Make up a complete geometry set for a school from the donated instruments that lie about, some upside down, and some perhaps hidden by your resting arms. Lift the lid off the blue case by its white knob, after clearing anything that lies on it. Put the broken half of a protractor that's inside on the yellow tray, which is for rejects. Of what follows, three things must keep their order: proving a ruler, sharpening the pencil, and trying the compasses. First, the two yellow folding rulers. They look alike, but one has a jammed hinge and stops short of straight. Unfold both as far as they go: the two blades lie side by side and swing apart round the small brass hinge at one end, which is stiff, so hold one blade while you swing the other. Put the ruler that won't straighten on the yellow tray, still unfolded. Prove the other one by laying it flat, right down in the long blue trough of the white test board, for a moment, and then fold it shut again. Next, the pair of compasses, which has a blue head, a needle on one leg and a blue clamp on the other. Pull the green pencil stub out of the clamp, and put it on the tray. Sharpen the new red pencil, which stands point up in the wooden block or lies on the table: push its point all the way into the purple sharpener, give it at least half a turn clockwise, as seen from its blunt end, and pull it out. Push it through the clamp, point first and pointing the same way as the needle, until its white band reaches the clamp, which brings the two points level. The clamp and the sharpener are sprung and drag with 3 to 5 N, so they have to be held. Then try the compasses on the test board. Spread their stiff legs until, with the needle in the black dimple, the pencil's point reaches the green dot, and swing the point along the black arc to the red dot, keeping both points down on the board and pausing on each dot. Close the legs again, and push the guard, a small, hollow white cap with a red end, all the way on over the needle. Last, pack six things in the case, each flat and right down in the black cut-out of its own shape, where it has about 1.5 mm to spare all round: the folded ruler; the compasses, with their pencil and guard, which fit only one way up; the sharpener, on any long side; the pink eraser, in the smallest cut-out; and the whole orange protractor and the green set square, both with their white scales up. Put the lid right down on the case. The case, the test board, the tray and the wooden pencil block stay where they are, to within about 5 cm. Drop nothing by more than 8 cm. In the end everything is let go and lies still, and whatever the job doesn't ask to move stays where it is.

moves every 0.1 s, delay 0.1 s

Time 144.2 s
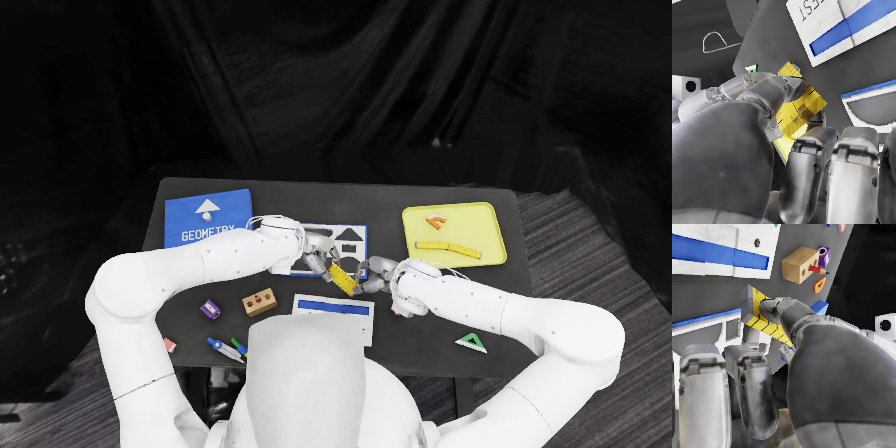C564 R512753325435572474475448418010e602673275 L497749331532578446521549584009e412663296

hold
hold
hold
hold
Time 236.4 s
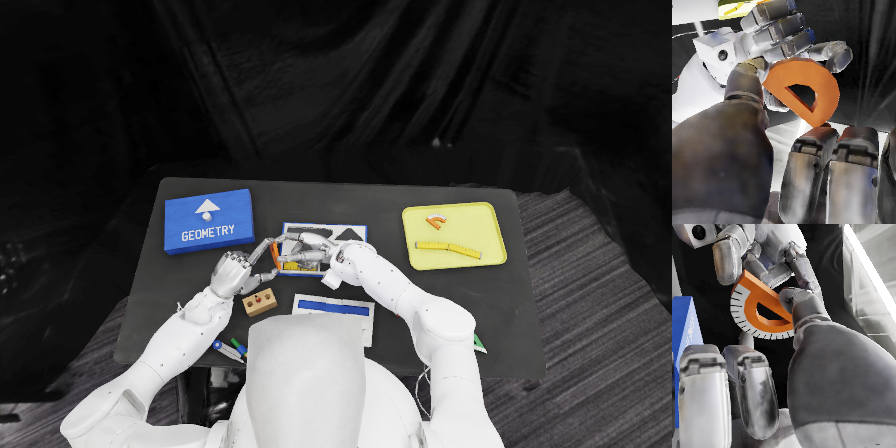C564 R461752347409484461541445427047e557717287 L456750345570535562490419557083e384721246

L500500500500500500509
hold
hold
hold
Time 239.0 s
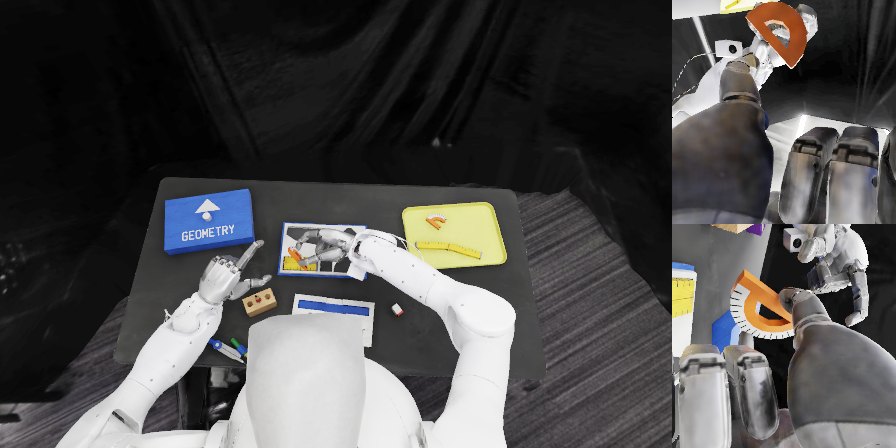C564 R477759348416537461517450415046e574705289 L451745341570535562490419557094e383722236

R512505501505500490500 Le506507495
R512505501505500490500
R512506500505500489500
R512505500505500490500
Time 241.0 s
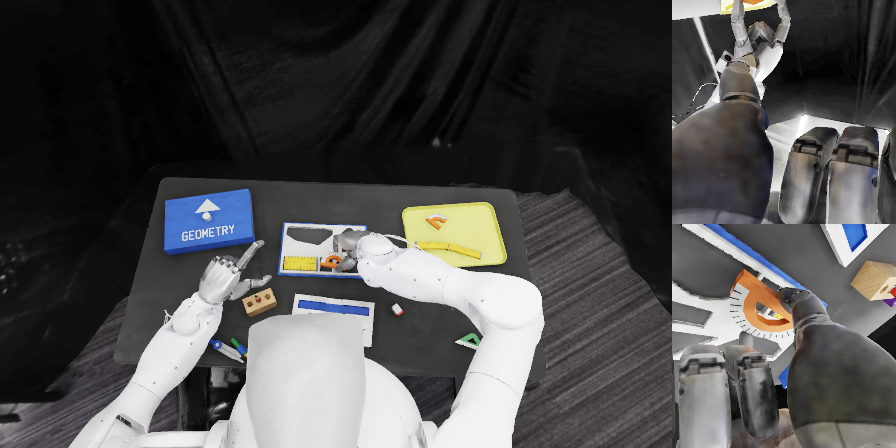C564 R502772350472595486495484401046e581687292 L451745341570535562490419557094e385725234

R507503500503500494500
R506503500503499494500
R506503500502500495500e495490505
R505503500502500495500e494488506
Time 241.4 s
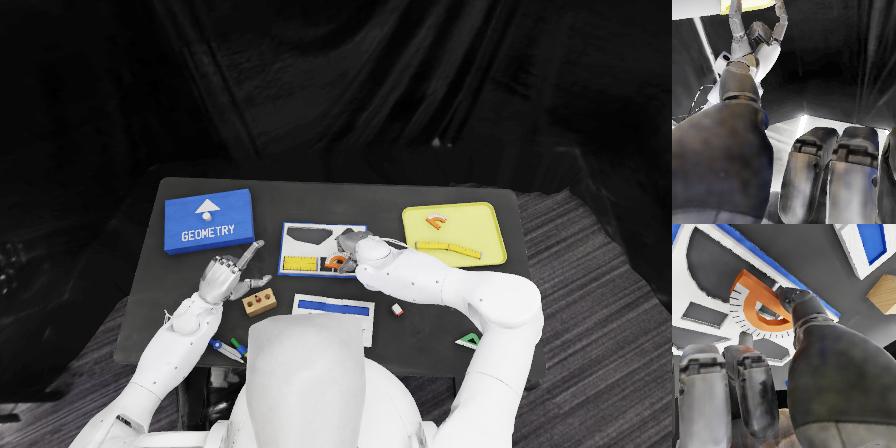C564 R506773351482598491494490401046e580686293 L451745341570535562490419557094e385725234

R504502501502500495500
R504502500502499496500
R503502500502499497500
R503502500
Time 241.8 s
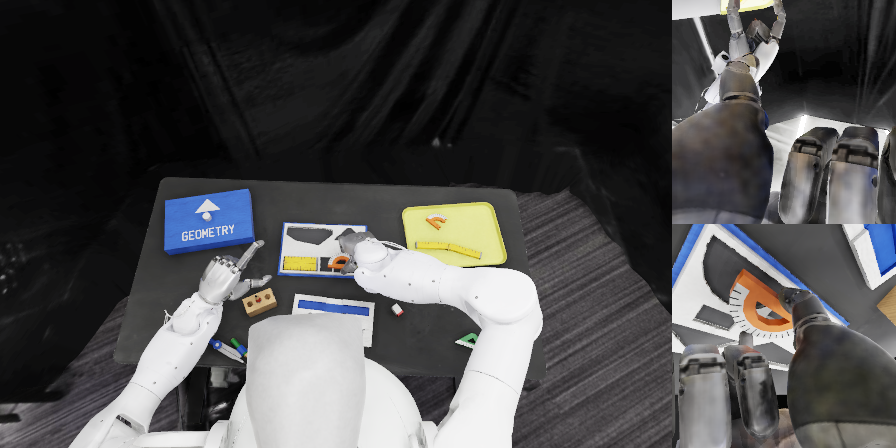C564 R508774351488599494494493400046e578683294 L451745341570535562490419557094e385725234

R503501500501500498500e495491504
R503501500501500497500e493488505
R502501500502500497500
R502502500
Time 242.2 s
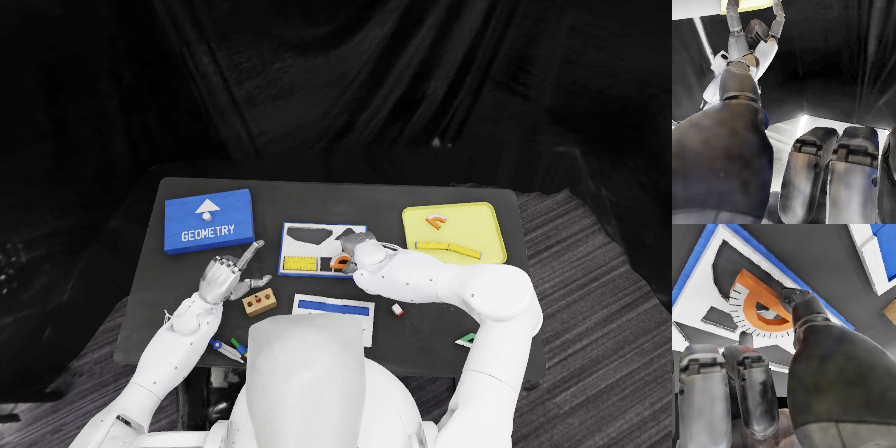C564 R509775351492600496494495400046e577680295 L451745341570535562490419557094e385725234

R502501500501500498500
R503501500501500497500e493491504
R503502500501500497500e491489505
R502501500501499497500 Le503503498
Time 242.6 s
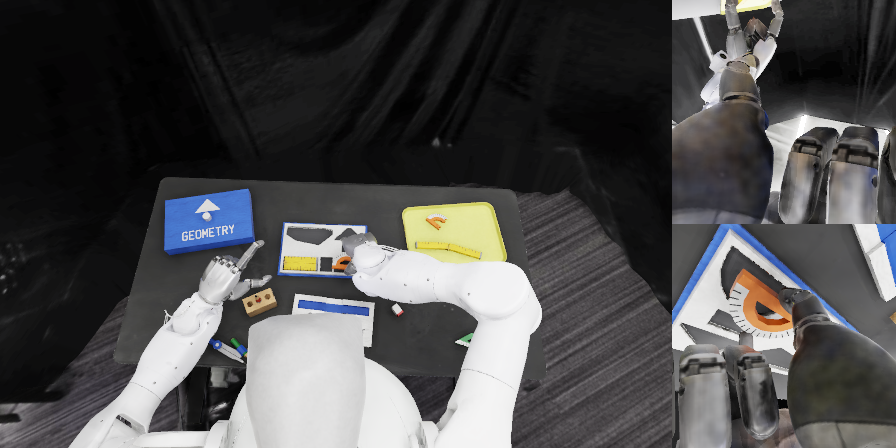C564 R510775351496600498494498400046e575678296 L451745341570535562490419557094e385725234

R502501500501500498500 Le503504498
R503501500501500498500
R503502500501500497500e491490504
Re489488505
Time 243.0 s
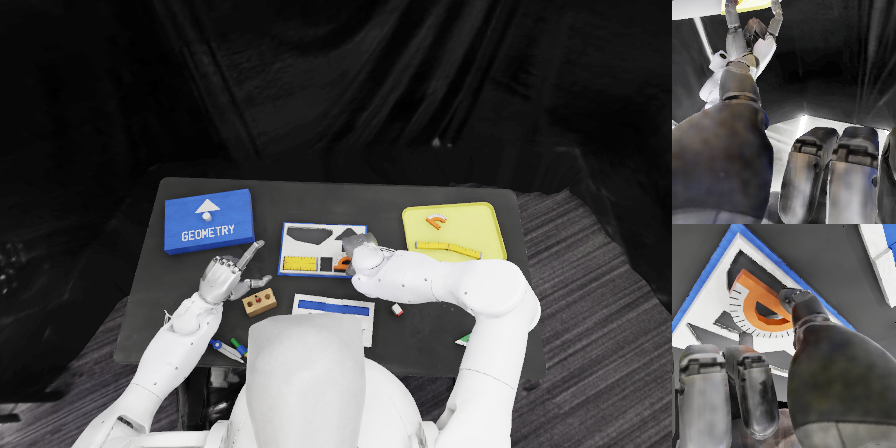C564 R512776351500600499494499400046e573677297 L451745341570535562490419557094e386726234

hold
hold
hold
hold
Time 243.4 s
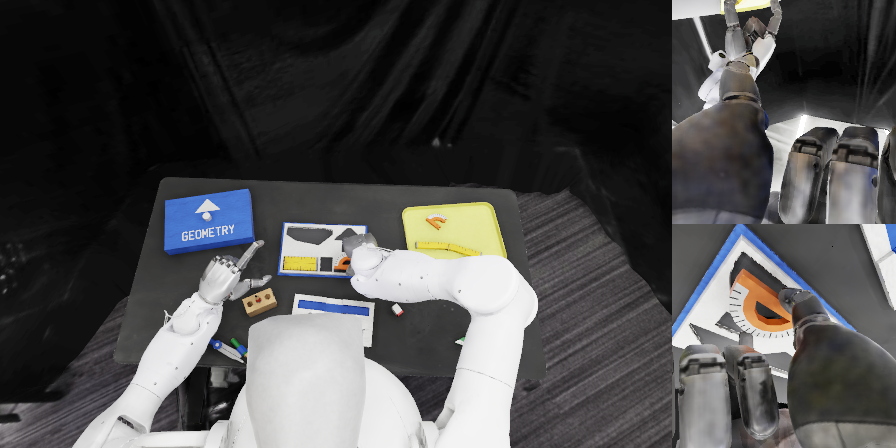C564 R512776351501600500494500400046e571674298 L451745341570535562490419557094e386726233

R500502499
R500504499
R499505500500501499500
R499504500e486492505
R500503500499500499500e488492504
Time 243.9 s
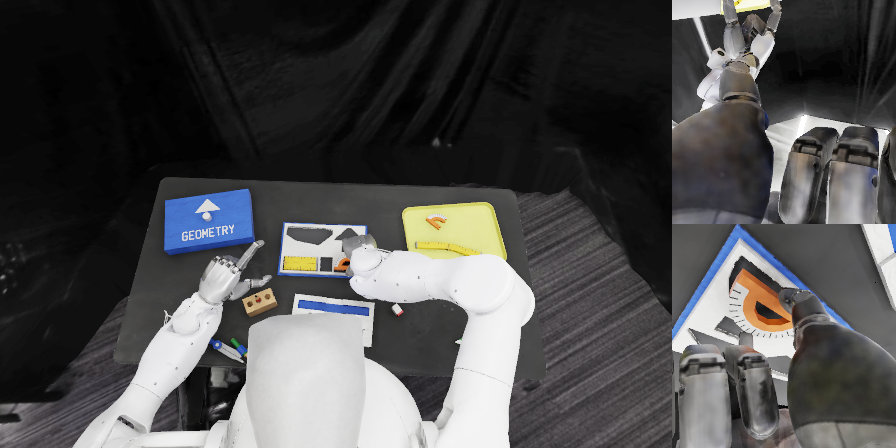C564 R512778351501600500493500400046e569674299 L451745341570535562490419557094e386726233

R500503501
R499503500
R500504499500501499500
R500503500e485491504
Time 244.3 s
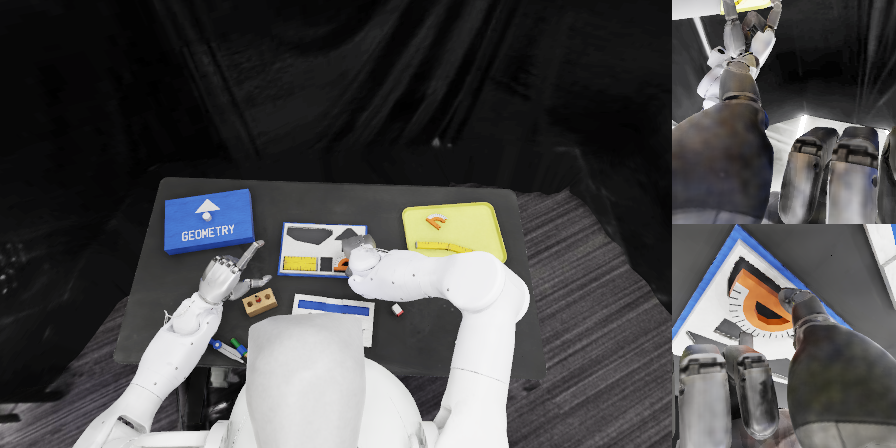C564 R511779351502600499493499400046e566673300 L451745341570535562490419557094e386726233

R500502500e483488505
R499501501
R500503500
R500504499
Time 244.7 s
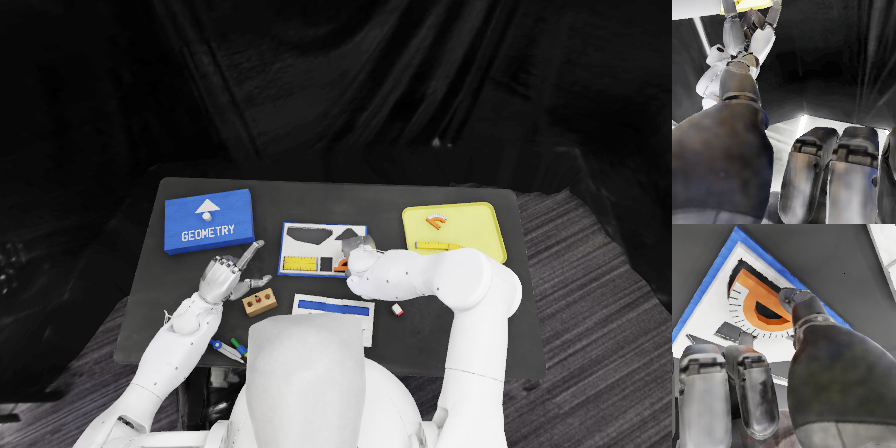C564 R511780351503600499492499400046e561670301 L451745341570535562490419557094e386726233

R500504499e485493503
R500503500e482490503
hold
hold
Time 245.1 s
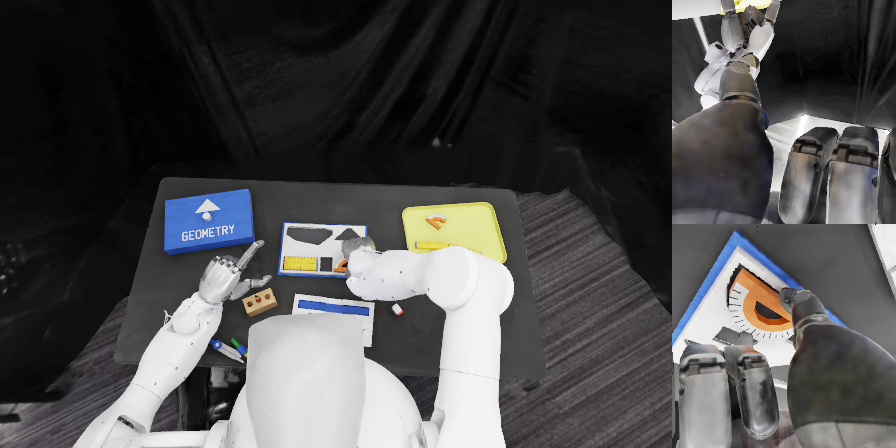C564 R511782351503600499492499400046e557669302 L451745341570535562490419557094e386726233

hold
hold
R500500500500500500514
R500500500500500500509
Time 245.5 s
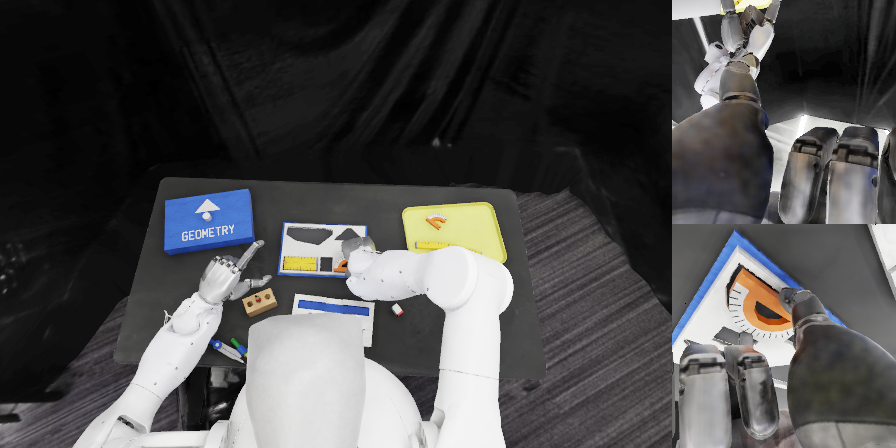C564 R511782351503600499492499400047e557669302 L451745341570535562490419557094e386726233

hold
hold
hold
hold
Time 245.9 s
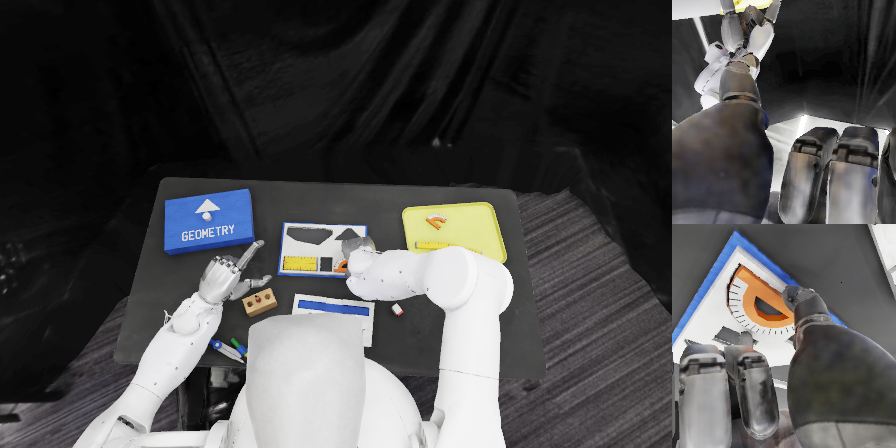C564 R511782351503600499492499400052e557668302 L451745341570535562490419557094e386726233

R500497500499500500508
R500494500499500500508
R500490500
R500487500e490482500
R501486500e487480499
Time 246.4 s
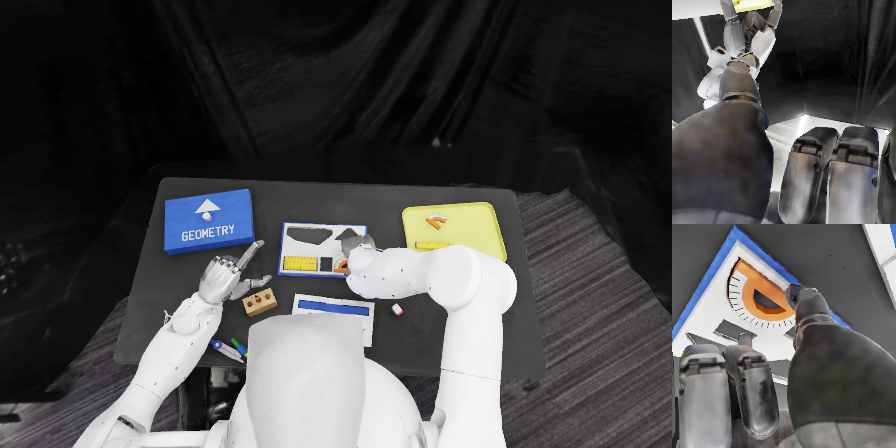C564 R511778351503600498492498400057e557665301 L451745341570535562490419557094e386726233

R500486500
R500487500
R500487500
R500489500e491486498
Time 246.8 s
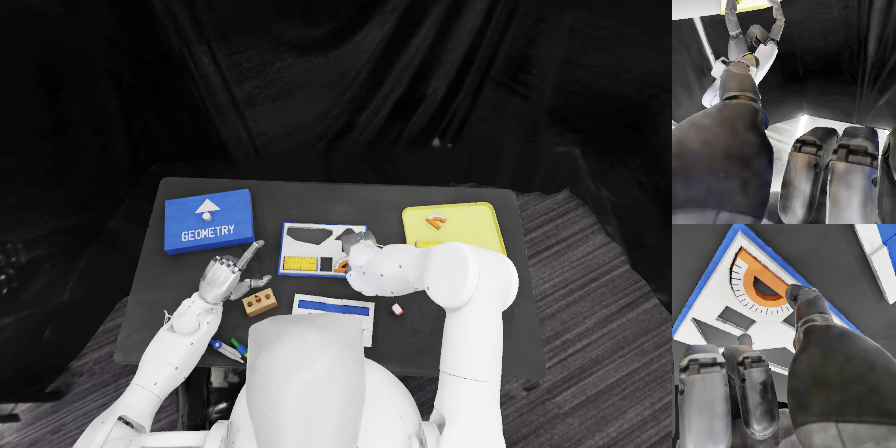C564 R511772351503600498492499400057e554659300 L451745341570535562490419557094e386726233

R501495500e490490499
hold
hold
hold
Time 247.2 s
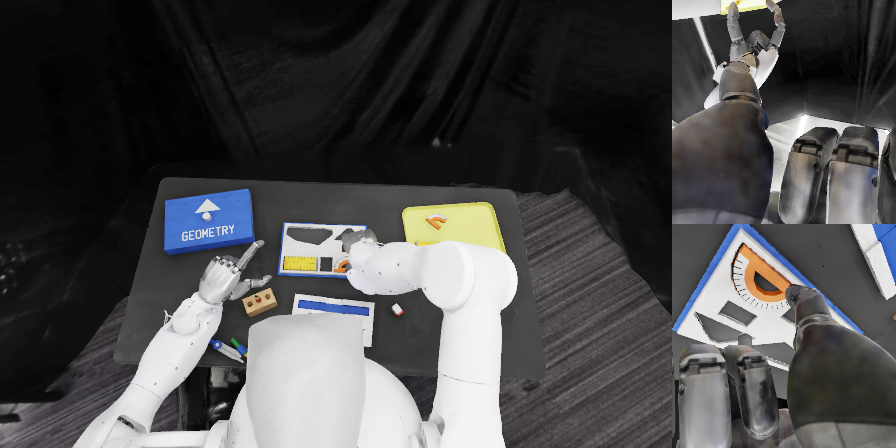C564 R512770351503600498492499400057e553655300 L451745341570535562490419557094e386726233

hold
R500494500
R500488500
R500489500
R500495500e494493498
Re494496500
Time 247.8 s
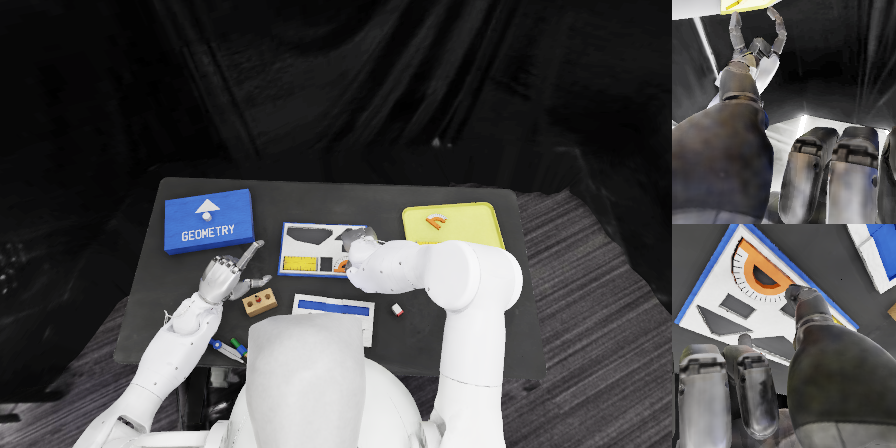C564 R512767351503600498492498400057e553653299 L451745341570535562490419557094e386726233

hold
hold
hold
R502500500e502500500
R505501499500500501500e508501499
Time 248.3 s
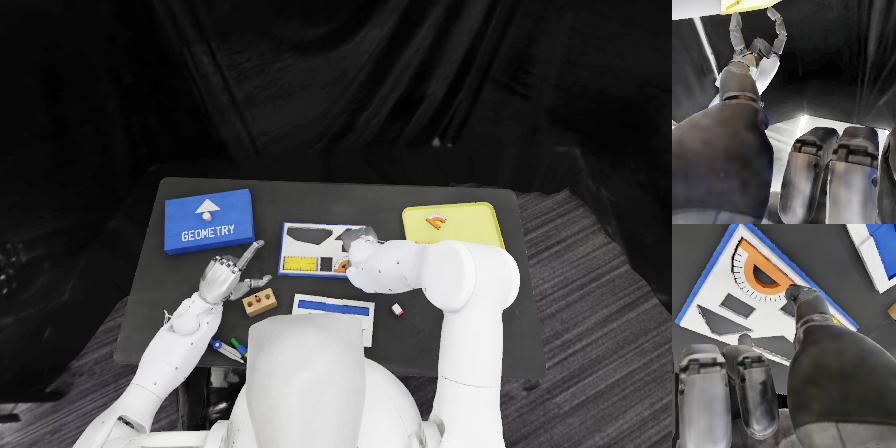C564 R512766351503600498492499400057e552652299 L451745341570535562490419557094e386726233

R510502498499500502500e515503499
R515503497498501503500e522505497
R520504495498501504500e529506495
R524504493498501504500e535508492
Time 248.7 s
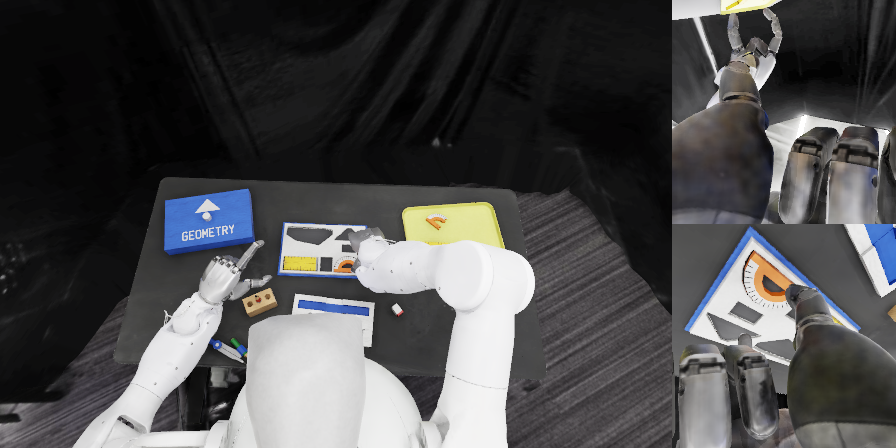C564 R517767350499600497492497400057e560653298 L451745341570535562490419557094e386726233

R527505491498502505500e539510489
R530505489498502506500e542512485
R534505487498502506500e545513480
R536506485498502506500e546515475
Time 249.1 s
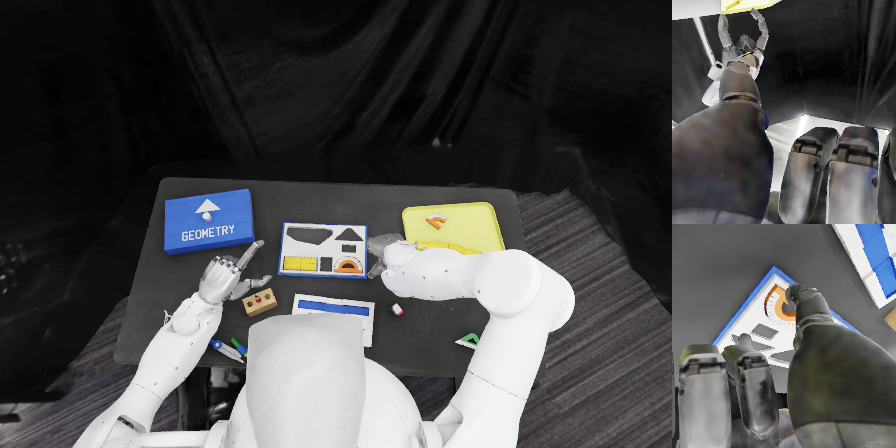C564 R529769346491599494490493401057e577658293 L451745341570535562490419557094e386726233

R538506483499503506500e546517469
R540506480500504505500e545517464
R541506477500504505500e542517458
R541505475501504504500e538517454
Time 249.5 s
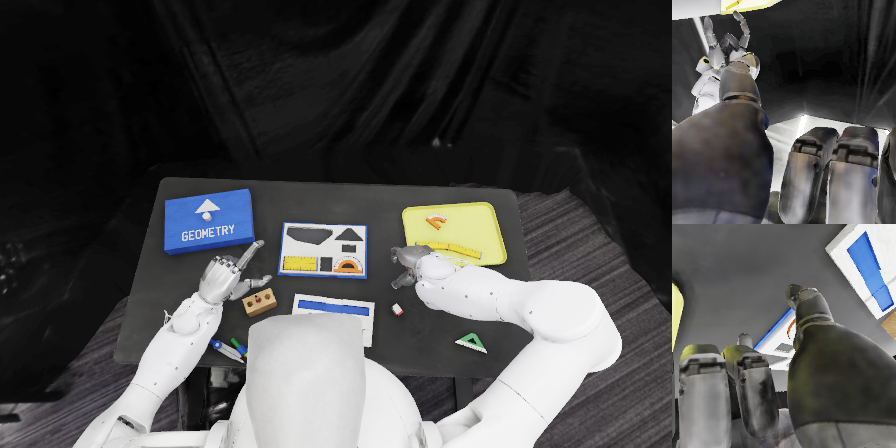C564 R546772339483598493487491401057e597665279 L451745341570535562490419557094e386726233

R542505473502504503500e534516449
R542504471502505503500e528515446
R541504469502505502500e523513444
R540504468502505500500e517512444
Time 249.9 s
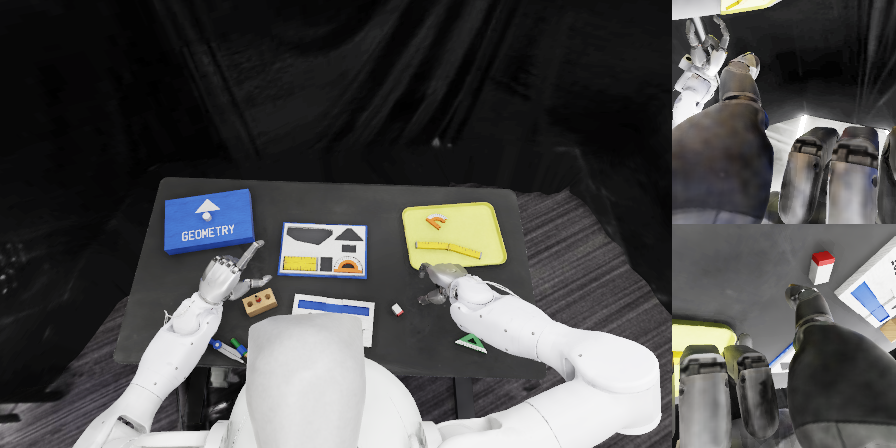C564 R564773328478597497482493402057e612671257 L451745341570535562490419557094e386726233

R539503467501506499500e511510444
R536502466501505498500e506508445
R534502466502505498500e502506448
R531502466501505497500e498504452
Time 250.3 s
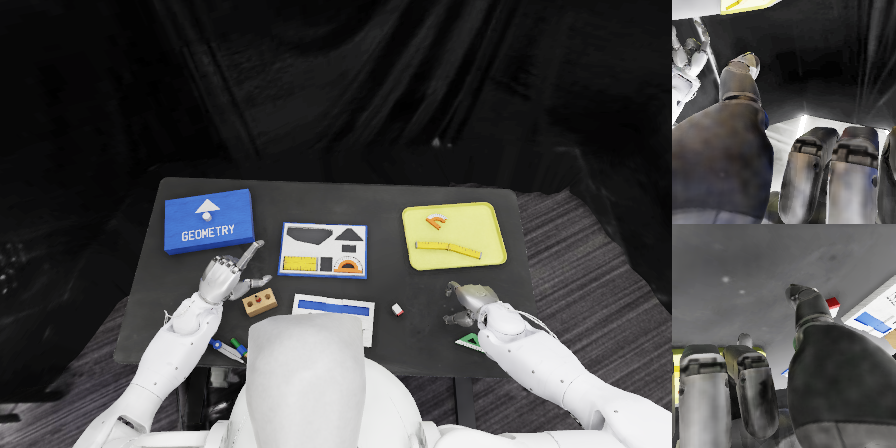C564 R581774314480598502474496403057e617675234 L451745341570535562490419557094e386726233

R526499470501505497500e495504457
R523500473501504497500e493502462
R520500476500503497500e493501469
R515500480500503498500e493500476
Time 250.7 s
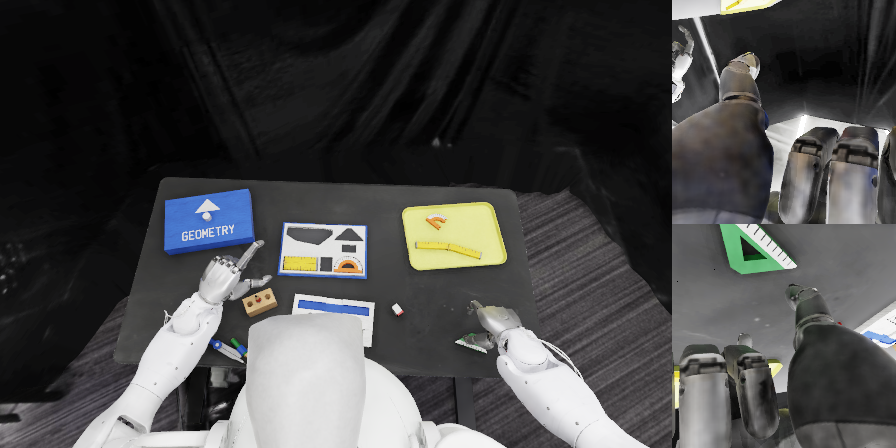C564 R593774301484599504468499405057e616677216 L451745341570535562490419557094e386726233

R511500485500502498500e495500483
R506500492e497500490
R502500497e499500497
hold
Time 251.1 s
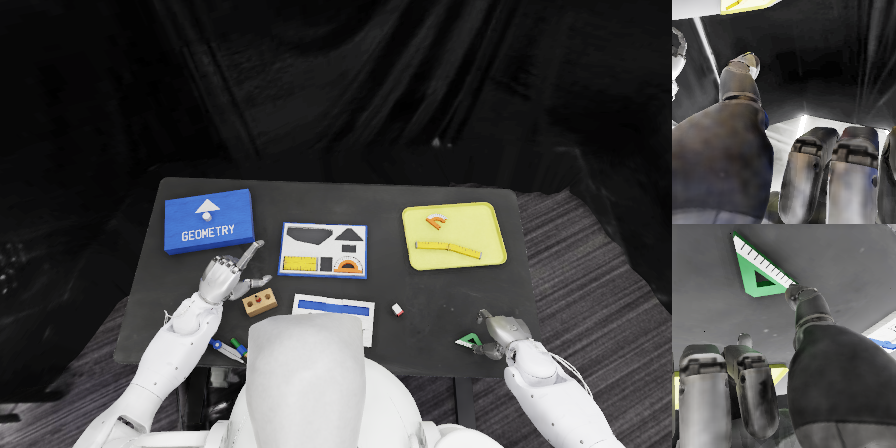C564 R597774296487599505466500406057e614677209 L451745341570535562490419557094e386726233

hold
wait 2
R500505498499501500494
R500509496500501500494
R499508497
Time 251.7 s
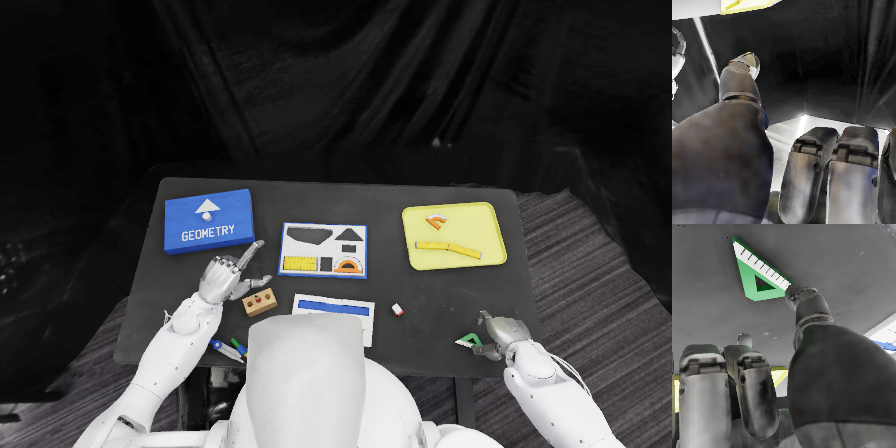C564 R597776296487599505465500406056e614677210 L451745341570535562490419557094e386726233

R500507497
R500507498
R500506498e503496509
R500505499e503496509
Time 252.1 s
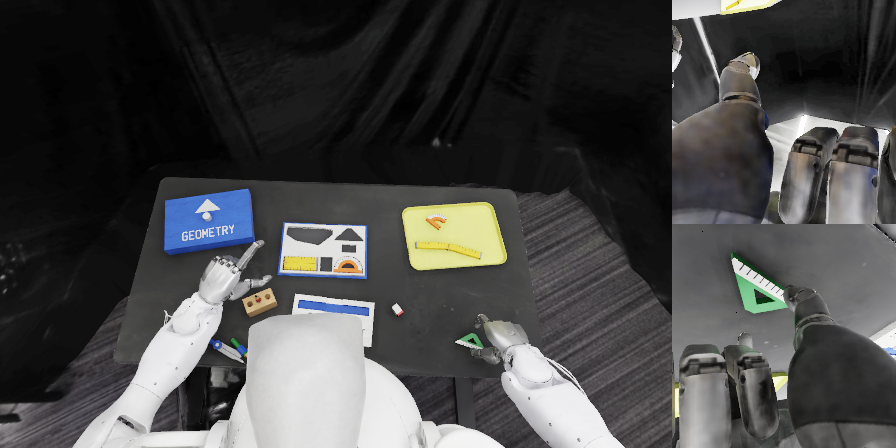C564 R596779294487599505465500406054e615677212 L451745341570535562490419557094e386726233

R500504499
R500504499
R500504499
R500504500
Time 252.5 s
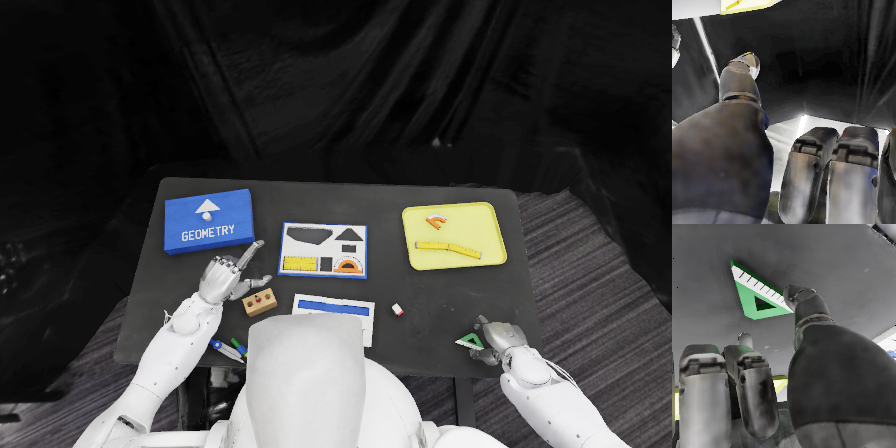C564 R596781294487599505466500406054e615676214 L451745341570535562490419557094e386726233

R501504501
R501503501
R500503500
R500503500
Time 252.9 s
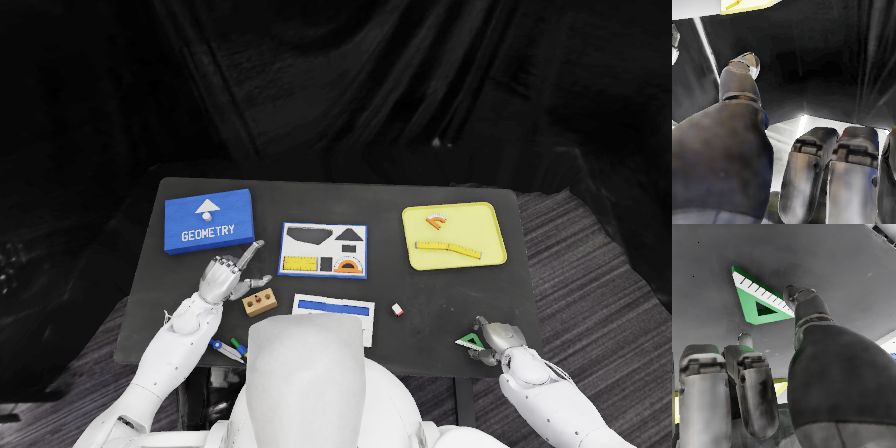C564 R596783294487599505466500406054e616676216 L451745341570535562490419557094e386726233

R500503501
R500503501
R500503500
R501502500
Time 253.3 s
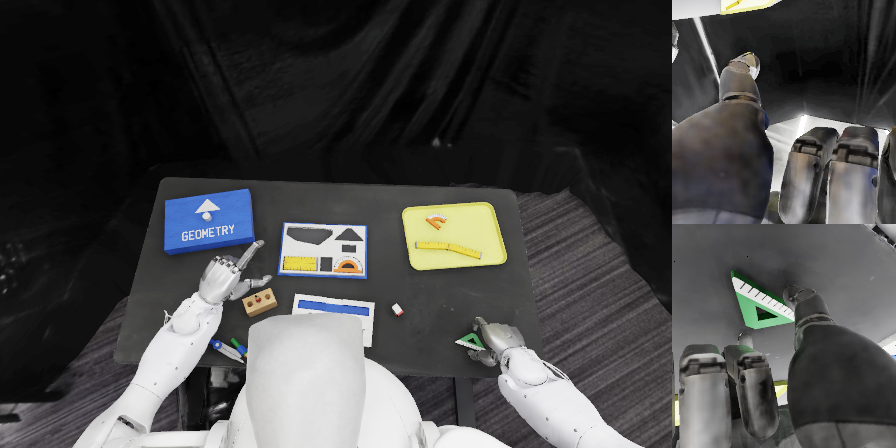C564 R596784294487599505466500406054e616676218 L451745341570535562490419557094e386726233

R500502501500500500489
R499503501500499500489
R500503502
R500502502
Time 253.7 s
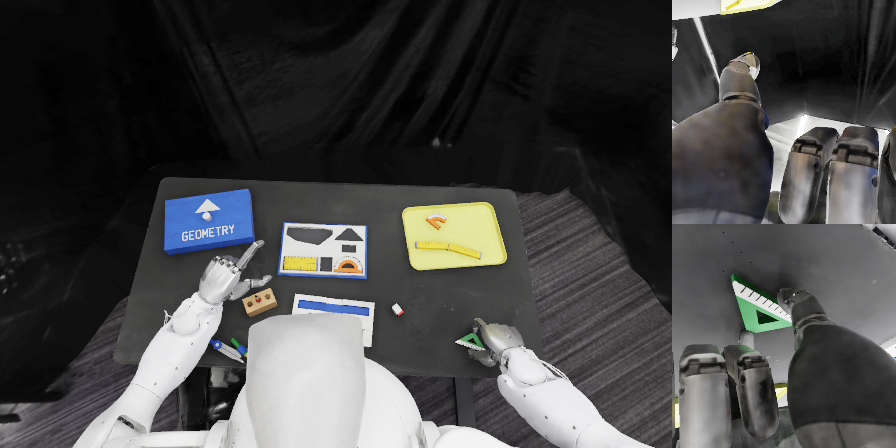C564 R596785294487599505466500406043e616676219 L451745341570535562490419557094e386726233

R500500500
R500500500
R501499501
R501496500
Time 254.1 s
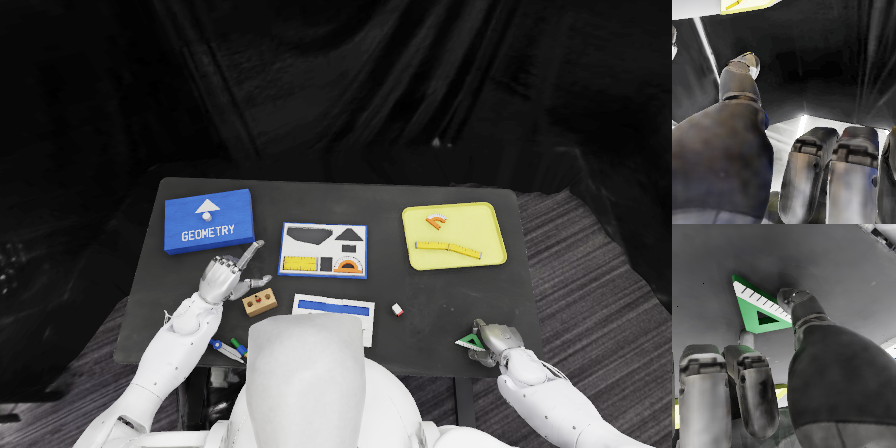C564 R596785293487599505466500406043e616676219 L451745341570535562490419557094e386726233

Re500500498
R500501501
R500502502
R501501502
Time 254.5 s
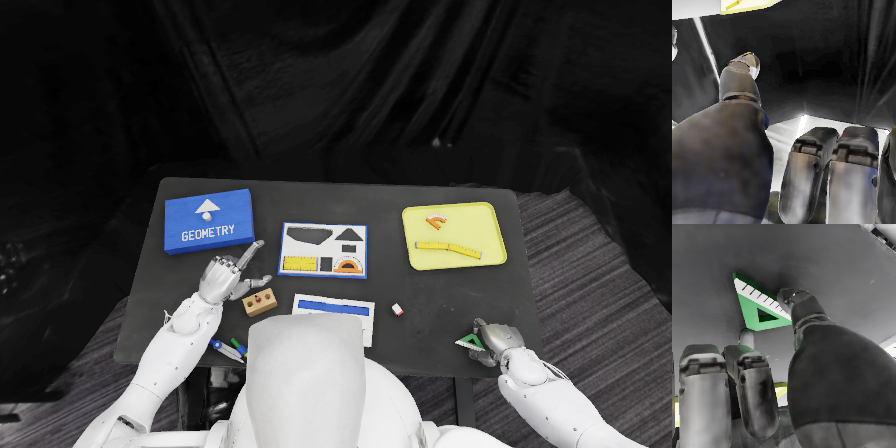C564 R596785294487599505466500406043e616676219 L451745341570535562490419557094e386726233

R500500501500501500487
R500500501500501500487
R500500501500500500495
R500500500500500500495
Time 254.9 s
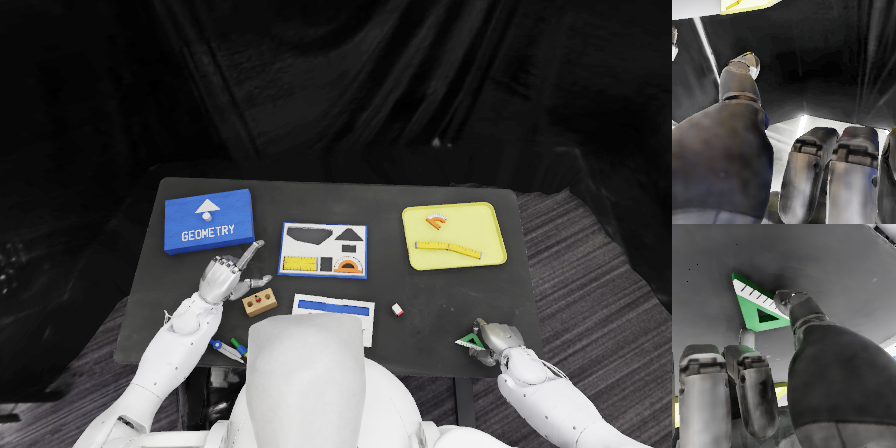C564 R596785294487599505466500406037e616676219 L451745341570535562490419557094e386726233

R500500500500500500495
R500500500500500500505
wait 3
R500494500
R500488500
R498488503
R495490506
R494491507500499500500
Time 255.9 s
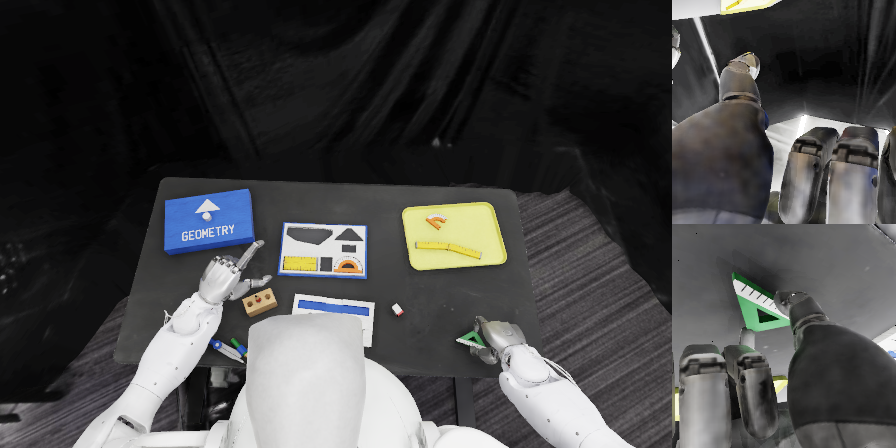C564 R595780295487599505466500406037e616676215 L451745341570535562490419557094e386726233

R494490507
R493490506
R496493504
R495497506500499500500
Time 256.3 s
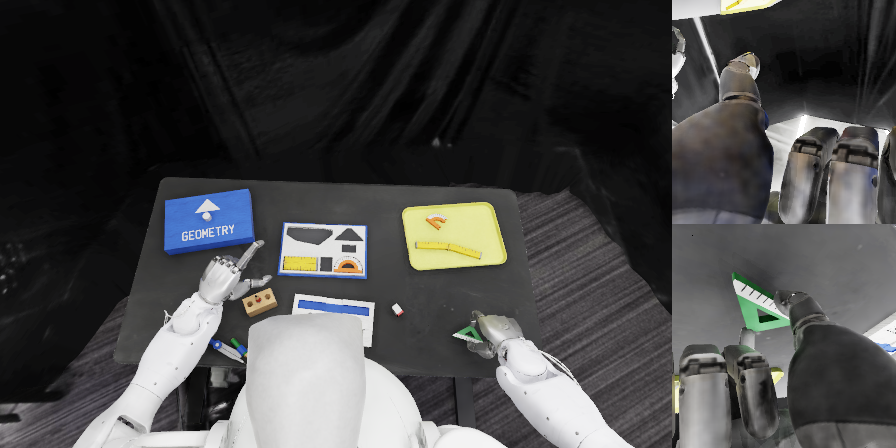C564 R593776298487599504467500406037e616676215 L451745341570535562490419557094e386726233

R491500509
R490500510
R490499510500499500500
R490500510
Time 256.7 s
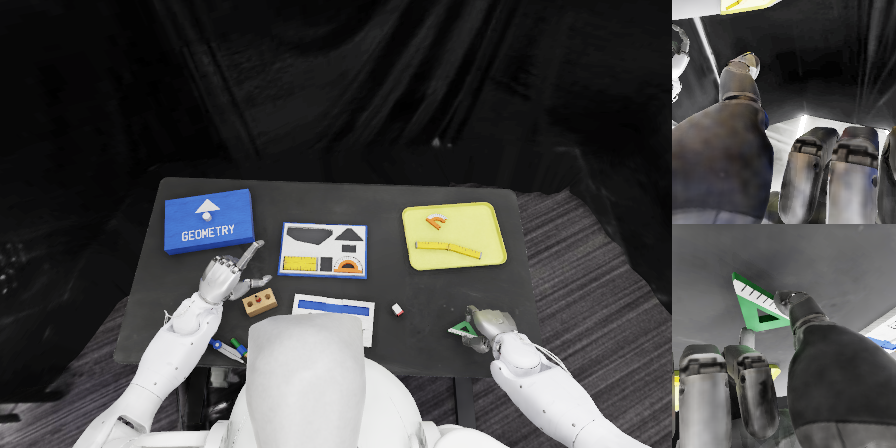C564 R589776301487599504468500405037e616676219 L451745341570535562490419557094e386726233

R491500510500499500500
R491500510
R493500508
R493499508500499500500
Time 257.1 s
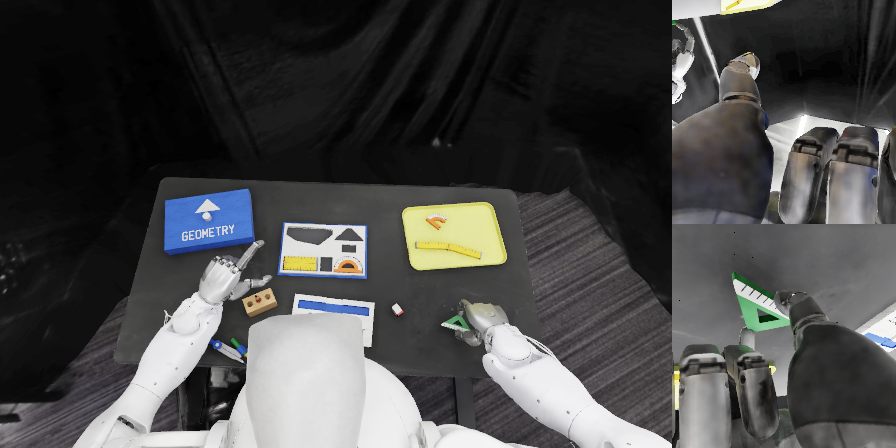C564 R585776305487599504469500405037e617676225 L451745341570535562490419557094e386726233

R491500509
R490500510500499500500
R490500510
R491500510500499500500
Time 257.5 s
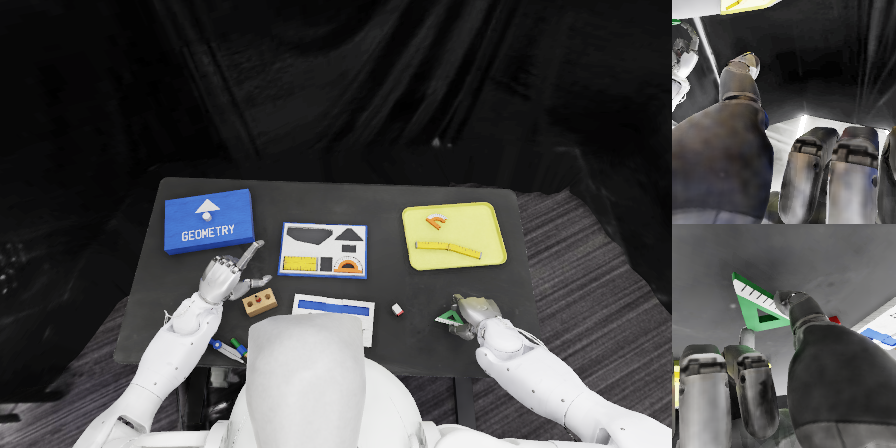C564 R581776309487599504470500404037e617676230 L451745341570535562490419557094e386726233

R491499510
R491499511500499500500
R493500508
R492500508500499500500
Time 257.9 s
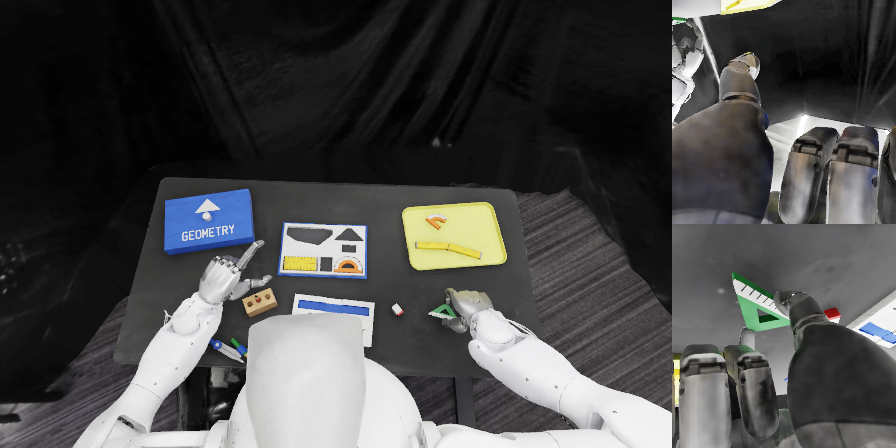C564 R577776313487599503472499404037e617675237 L451745341570535562490419557094e386726233

R491500509
R491500510500499500500
R491500510
R490500510500499500500
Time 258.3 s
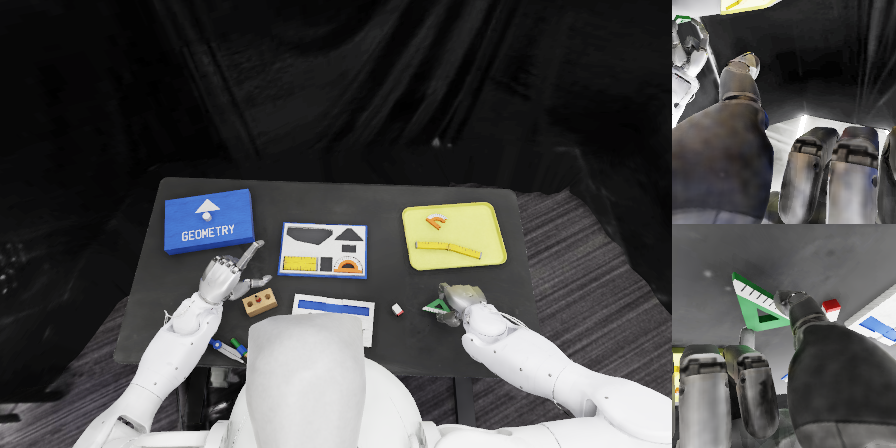C564 R573776317487599503473499404037e616675243 L451745341570535562490419557094e386726233

R490500510
R490500510500499500500
R493500507
R493500507500499500500
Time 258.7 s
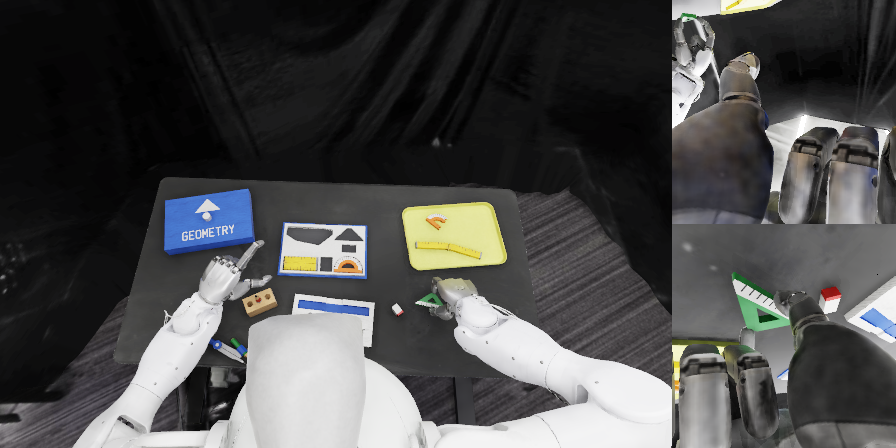C564 R569776321487599503475499403036e615675249 L451745341570535562490419557094e386726233

R491500509
R490500510501499501500
R491500510
R491500509500499500500
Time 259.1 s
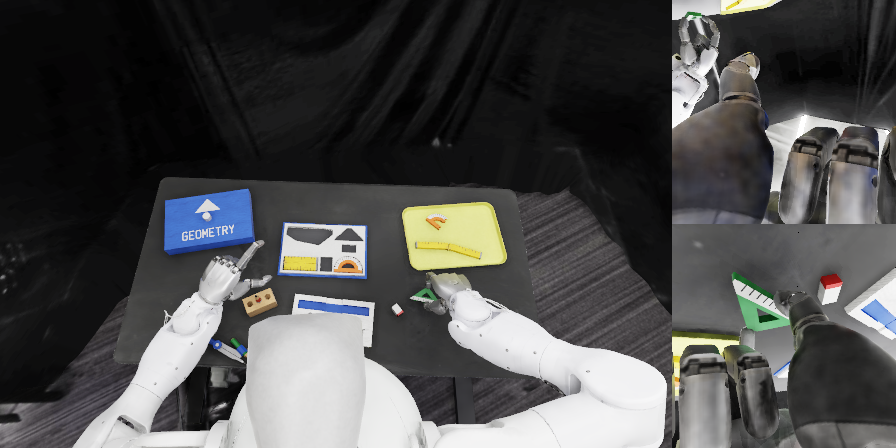C564 R565776325486599503476500403036e613675254 L451745341570535562490419557094e386726233

R490500510
R490500510500499500500
R493500507
R493500507500499500500
